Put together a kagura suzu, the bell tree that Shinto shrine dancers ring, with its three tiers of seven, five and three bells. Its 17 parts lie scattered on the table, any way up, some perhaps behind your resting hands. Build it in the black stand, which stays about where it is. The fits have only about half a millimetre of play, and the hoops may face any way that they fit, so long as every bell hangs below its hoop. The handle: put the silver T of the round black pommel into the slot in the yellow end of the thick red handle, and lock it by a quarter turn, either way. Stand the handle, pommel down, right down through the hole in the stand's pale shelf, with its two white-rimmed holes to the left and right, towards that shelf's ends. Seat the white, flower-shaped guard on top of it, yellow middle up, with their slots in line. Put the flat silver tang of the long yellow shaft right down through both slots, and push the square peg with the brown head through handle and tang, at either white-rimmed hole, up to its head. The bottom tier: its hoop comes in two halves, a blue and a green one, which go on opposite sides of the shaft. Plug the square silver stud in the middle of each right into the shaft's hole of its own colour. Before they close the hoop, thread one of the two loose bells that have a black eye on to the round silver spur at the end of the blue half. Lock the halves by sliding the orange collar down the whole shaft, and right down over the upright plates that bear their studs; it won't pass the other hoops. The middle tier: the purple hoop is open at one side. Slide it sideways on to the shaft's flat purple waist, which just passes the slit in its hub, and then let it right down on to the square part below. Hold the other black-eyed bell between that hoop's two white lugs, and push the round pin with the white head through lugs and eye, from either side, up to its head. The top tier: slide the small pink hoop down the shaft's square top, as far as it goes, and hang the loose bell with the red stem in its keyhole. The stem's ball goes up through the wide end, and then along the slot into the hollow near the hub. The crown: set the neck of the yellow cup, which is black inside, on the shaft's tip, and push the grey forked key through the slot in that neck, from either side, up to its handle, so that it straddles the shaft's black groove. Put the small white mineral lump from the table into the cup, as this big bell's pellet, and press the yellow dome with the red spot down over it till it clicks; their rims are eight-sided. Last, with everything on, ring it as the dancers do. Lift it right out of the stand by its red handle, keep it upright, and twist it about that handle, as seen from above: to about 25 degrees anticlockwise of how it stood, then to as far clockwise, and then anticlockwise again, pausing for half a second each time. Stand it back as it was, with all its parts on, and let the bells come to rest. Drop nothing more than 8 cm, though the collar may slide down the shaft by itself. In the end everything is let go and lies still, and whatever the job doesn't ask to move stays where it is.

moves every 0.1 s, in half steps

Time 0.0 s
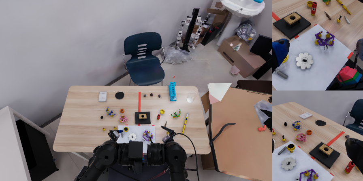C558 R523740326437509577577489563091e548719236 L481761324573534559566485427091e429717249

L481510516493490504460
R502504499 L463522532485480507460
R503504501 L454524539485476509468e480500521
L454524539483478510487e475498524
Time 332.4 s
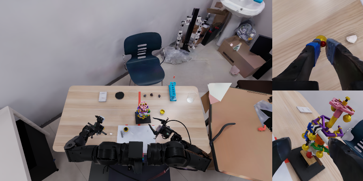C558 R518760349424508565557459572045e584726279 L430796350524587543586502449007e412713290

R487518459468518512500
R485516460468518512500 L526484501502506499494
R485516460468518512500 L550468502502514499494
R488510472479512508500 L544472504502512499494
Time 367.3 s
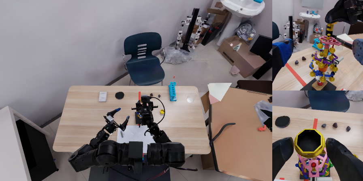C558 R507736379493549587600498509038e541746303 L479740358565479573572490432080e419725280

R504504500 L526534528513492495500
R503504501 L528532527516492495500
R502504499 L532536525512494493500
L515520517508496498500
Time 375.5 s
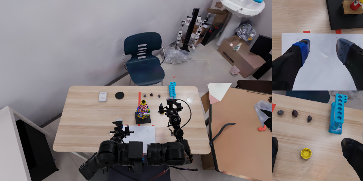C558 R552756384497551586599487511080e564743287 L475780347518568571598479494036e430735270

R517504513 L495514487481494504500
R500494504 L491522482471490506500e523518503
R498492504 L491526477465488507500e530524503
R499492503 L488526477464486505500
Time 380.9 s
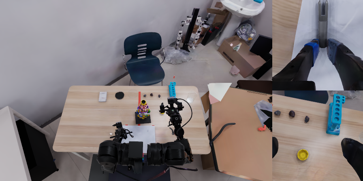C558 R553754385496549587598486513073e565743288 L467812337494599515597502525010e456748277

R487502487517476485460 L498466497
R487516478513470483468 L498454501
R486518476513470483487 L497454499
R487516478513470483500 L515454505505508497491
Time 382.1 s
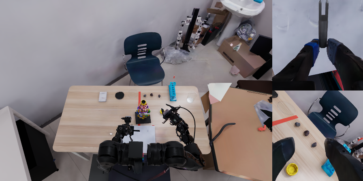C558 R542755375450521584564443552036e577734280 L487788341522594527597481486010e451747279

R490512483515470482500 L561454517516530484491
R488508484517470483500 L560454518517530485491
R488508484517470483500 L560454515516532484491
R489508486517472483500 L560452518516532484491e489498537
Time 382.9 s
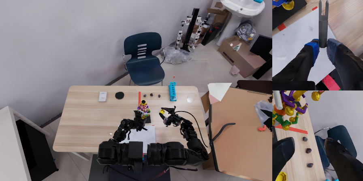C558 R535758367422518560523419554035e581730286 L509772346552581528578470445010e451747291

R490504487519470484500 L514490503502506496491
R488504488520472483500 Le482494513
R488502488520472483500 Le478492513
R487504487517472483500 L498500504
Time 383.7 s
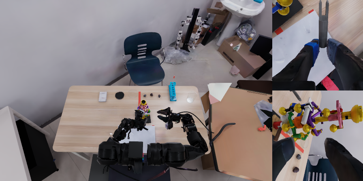C558 R530760360408526529483407532035e581728296 L510771346553580527576469443010e449747293

R483502487520470486500 Le481492511
R481502488520470486500
R481502488520470486500
R479502485520468486500
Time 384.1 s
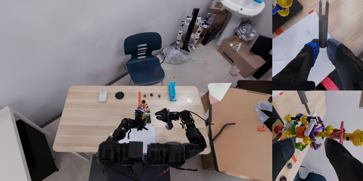C558 R527761357407534512468406514035e580727300 L510771346553580527576469443010e448746295

R479502485520468486500
R479502485521468485500
R479502485521468485500 Le485492509
R479502485520468486500 Le483492510
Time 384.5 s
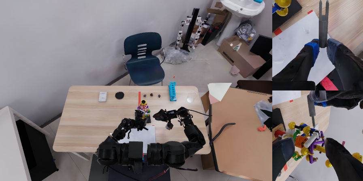C558 R525763354410544498456410494035e579726304 L510771346554580527576469443010e446745295

R476500484520466486500
R478500487517474490500
R480500491512480493500e503486517
R483506491505490497500e503486512
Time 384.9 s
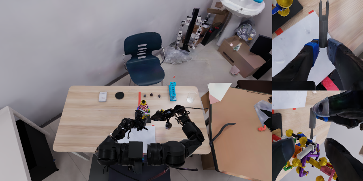C558 R521764352415551487452415479035e578725308 L510771346553580527576469443010e446745296

R485508495
R489508497
R488508496
R485508495 Le488494507
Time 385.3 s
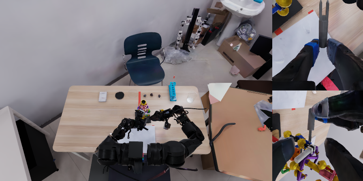C558 R519764352415551488452415478035e578725308 L510771346554580527576469443010e445745296

R487508494 Le488494507
R491504496
R493504497e502494503
R495504496e502492503
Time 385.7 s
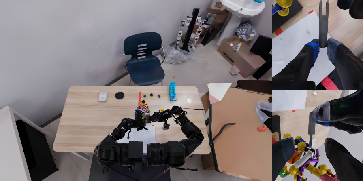C558 R518766351415551487452415479035e578725309 L510771346553580527576469443010e444744297

hold
hold
hold
hold
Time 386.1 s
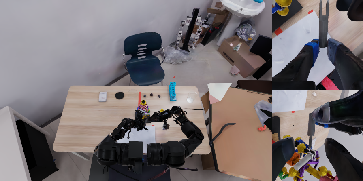C558 R518766351415551487452415478035e578724309 L510771346553580527576469443010e444744297

R498500501
R498500501498502501500
hold
R497502499
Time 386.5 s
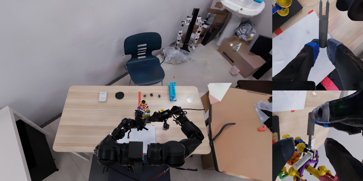C558 R517766351415551487452415478035e578724309 L510771346553580527576469443010e444744297

R487510498496506505500
R480514498494508506500
R481516495494506506500
R480514493495504503500
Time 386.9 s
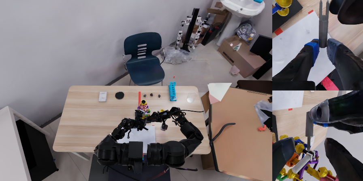C558 R515767351413548490454413481035e577726308 L510771346553580527576469443010e444744297

R483514494
R483512494
R483512494
R485512495
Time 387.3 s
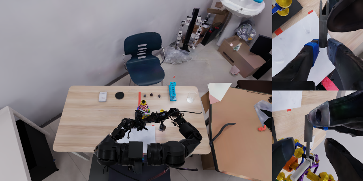C558 R512768351412547491455413482035e576727309 L510771346553580527576469443010e444744297

R485512495
R491508496499500498465
R495506496497500499465
R498504497497500499478
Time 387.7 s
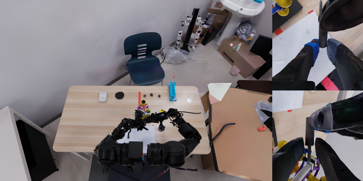C558 R511769351413548491454413482010e576727309 L510771346553580527576469443010e444744297

R498504497498500501490
R496504498498500501490
R498504497497500499490
R495502496
R496502498
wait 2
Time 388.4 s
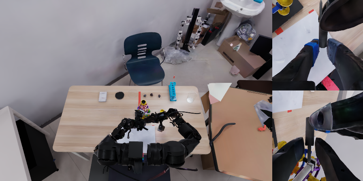C558 R511770351413548491454413482010e576727309 L510771346553580527576469443010e444744297

L500498500502500499514
L500498500502500499513
L500500500500500500510
hold
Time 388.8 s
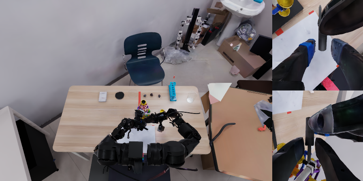C558 R510770350413548490454413482010e575728309 L510771347553580528576469443022e444744297

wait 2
L490486492
L480472486
L475462485
L475464485
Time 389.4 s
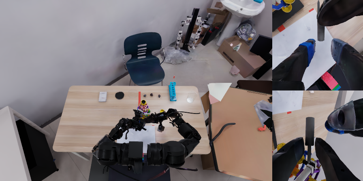C558 R510770350413548490454413482010e575728309 L507766345553580528576469443022e441743297

L485478490
L495492496e486492504
L500500496e489494504
hold
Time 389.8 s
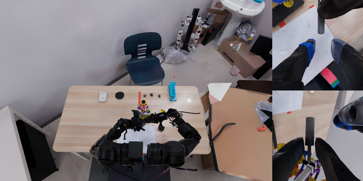C558 R510770350413548490454413482010e575728309 L505765343553581527576469443022e439742297

hold
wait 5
L491490493
L482478490
L484482493507502500513
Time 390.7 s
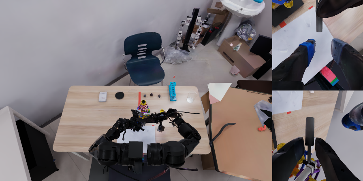C558 R510770350413548490454413482010e575728309 L504762343554580528576469443022e437741297

L487492498516502500513e471486487
L489502497525506499508e465484469
L488506496532508499500
L489508493536510497500
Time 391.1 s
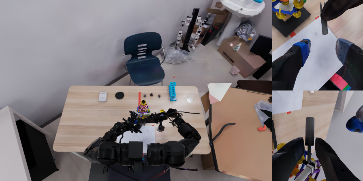C558 R510770350413548490454413482010e575728309 L501760344556571542573481435035e431737291

L489508493537510499500
L488512491535508500500
L489512490534510498500
L489514490532510499500
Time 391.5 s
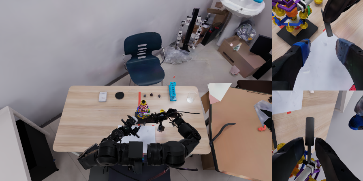C558 R510770350413548490454413482010e575728309 L500760344561555557569499428035e425733282

L487514494533508501500
L487518494529508501500
L489518493526508501500
L490516495520504502500
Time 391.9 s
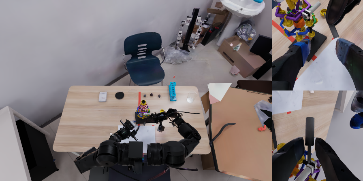C558 R510770350413548490454413482010e575728309 L498761345564541565566514426035e423730278

L491516493513504502500
L492512495514504501500
L491514496517504501500
L491514496523504500500
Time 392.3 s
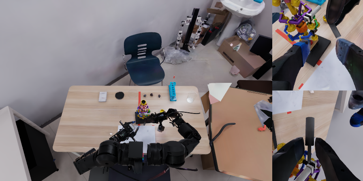C558 R510770350413548490454413482010e575728309 L497761344567529568563525427035e422729277

L490514499532506499500
L487514498535508500500
L487516498535506500500
L488516500535506500500
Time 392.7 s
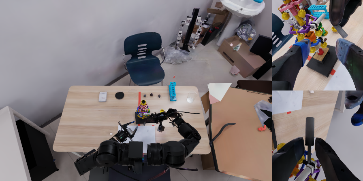C558 R510770350413548490454413482010e575728309 L495762345571509570560543433035e423730276

L490516499535506500500
L490514503532506502500
L493512504529506501500
L495510503519502500500e518518499
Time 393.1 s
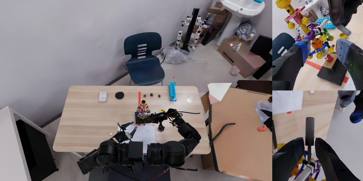C558 R510770350413548490454413482010e575728309 L494763345575494566557557441035e426733277

L497510502508500502500e514512496
L498506504503500501500
L498508501
L513508511
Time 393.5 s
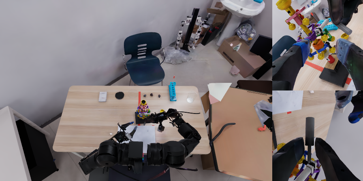C558 R510770350413548490454413482010e575728309 L494763346575491566557559443035e428735277

L526504520
R495490508500512507491 L517500517
R490480515499524514491 L506504506
R488480514498530515491 L500508500
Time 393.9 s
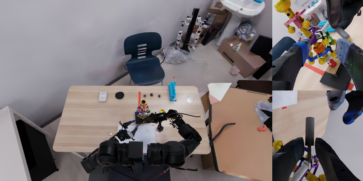C558 R509768352410543499457410488010e576728307 L497763348575491566558559443035e430737278

R488482512497530514491 L502506499
R489484509498528513491 L502506499
R493488509500524512491 L500504500
R494490506499520510491
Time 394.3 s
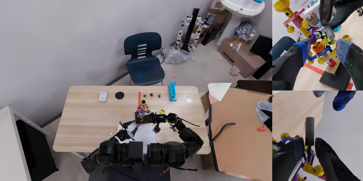C558 R506765355408535516464407496010e578729302 L497763348575491566557559443035e430737278

R495490508496518509491
R495488508496518509491
R493490509498518508491
R495492503500512507491
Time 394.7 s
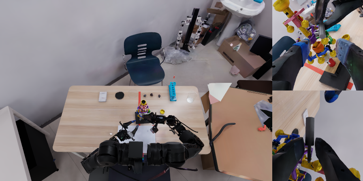C558 R505763356408530526469405501010e578730299 L497763348575491566557559443035e430737278

R498496501500506504491
hold
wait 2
L501500502
hold
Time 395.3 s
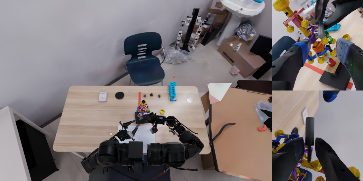C558 R505763356409529528470405502010e578731298 L497763348575492566557559443035e430737278

L501500502
L503500501
L513500511
L519502516502502499500
L519500516
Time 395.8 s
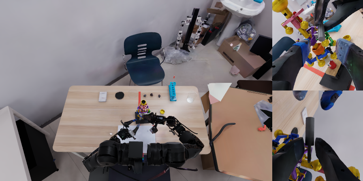C558 R505763357408529528470405502010e578731298 L499764351575491566557559443035e431738280

L514500512
L515498510
L513498511
L512498509
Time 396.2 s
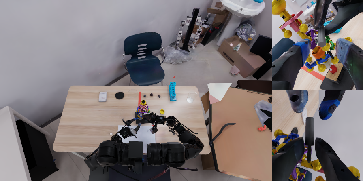C558 R505763357409529528470405502010e578731298 L502763353575491565557559443035e433740282

L512498509
L512500509
L508500505499500498466
L503500501499500498466
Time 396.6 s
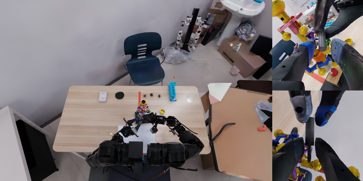C558 R505763357409529528470405502010e578731298 L503763354575491565557559443016e434741283

L502500499500500500479
L502500499500500500491
L502500499500500500491
L502500499500500500491
R499500498500500500514
R499500498500500500512
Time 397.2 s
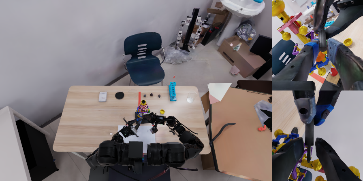C558 R505763356409529528470404502016e578730298 L503763354575491566557559443010e434741283

R500500500500500500510
hold
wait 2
R513496495
R523492491
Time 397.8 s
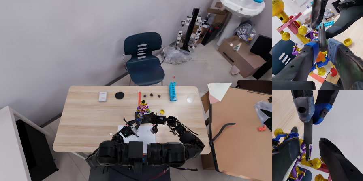C558 R506762356409529529471404502021e579730298 L503763354575491565557559443011e434741283

R527494491
R514496492
R510496494
R509494492
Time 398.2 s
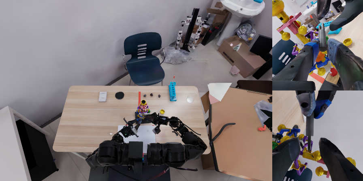C558 R510761355409529529470404502021e581728296 L503763354575491565557559443011e434741283

R514496492
R514496492
R513496495
R510496494
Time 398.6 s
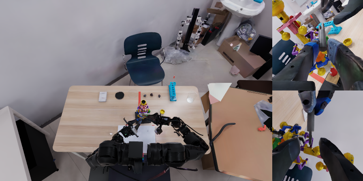C558 R513760354409529529470405502021e583727295 L503763354575491565557559443011e434741283

R506498494
R502498496
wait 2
L496496500500502500491
L489492502501504502491
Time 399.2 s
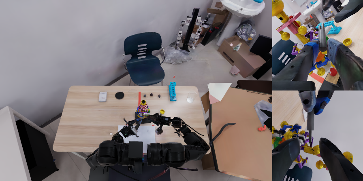C558 R513760354409529529470405502021e583726294 L503763354576492565556559442011e434740283

L487494501502506503491
L488490503504506502491
R513496495 L470480504504516507491
R527492491 L452470505505526513491
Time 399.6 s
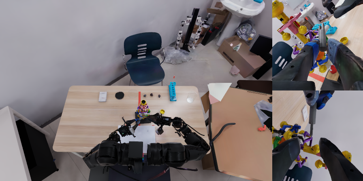C558 R515759353409529529471404502021e584725294 L499762353582495557548562438011e430737285

R523492496501500497540 L441464522509530518491
R511492503501500497540 L446462527507534519491
R499478514504502495540 L453464547506532517491
R501466525505504492526 L461468563508528516491
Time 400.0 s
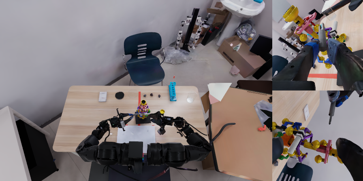C558 R517757354409531529468405502070e585723293 L489755360593503537524569432011e423730294

R499470522506504494514 L478478546506516510491
R497462530508506490505 L490492522502504503491
R493450539509506488500 L498502504
R494450536511504491500 L498502504498502501491
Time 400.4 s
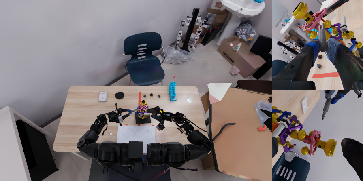C558 R516749359412535533463407500080e586721296 L487753364594505533519571433011e424729299

R494450536511506491500 L499496505
R491448540509508488500 L500496507501504502491
R490444541511506491500 L500498504
R492464526509502495500 L498490527500508504491
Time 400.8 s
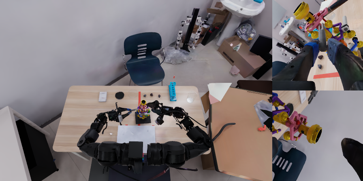C558 R515741366416539539457410497080e586720300 L487752366595507530516572432011e424729302

R495488510 L496486540500514507491
R497498502 L493480551504512507491
L493488535503506505491
R496500500 L499496522500504504491
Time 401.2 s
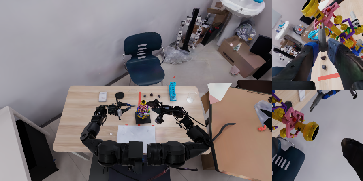C558 R515740367417539539456410496080e585719300 L487750373597510523508573433011e428727310

L503496517499506503491
L505494513
L504496507
L508500502
